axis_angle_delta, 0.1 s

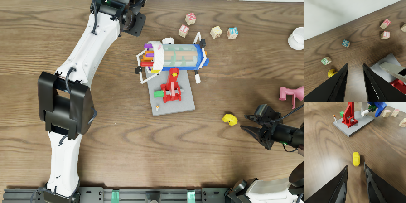R 234 -300 71, 43 66 -62, 84 -55 0, 35. L 542 72 152, 50 -15 -85, -38 -92 -6, 35. Camera 40 33 856, 32 -3 -95, 0 -100 4

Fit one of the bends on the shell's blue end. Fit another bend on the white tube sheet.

right gripper: 3.6
left position: 0.0 7.1 -2.6; rotation: 0.38 0.33 -0.87 19.5; gripper: 3.6
